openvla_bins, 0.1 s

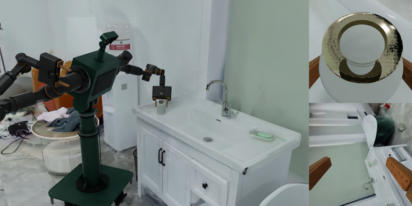R -410 -119 1398, 89 38 -24, -25 86 44, 72. L 51 17 2175, -4 91 -42, -100 -3 5, 72. Base. Camera 819, 0 -94 -34

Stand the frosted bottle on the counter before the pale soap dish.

128 128 128 128 128 128 255 128 129 127 128 128 128 251 128 128 128
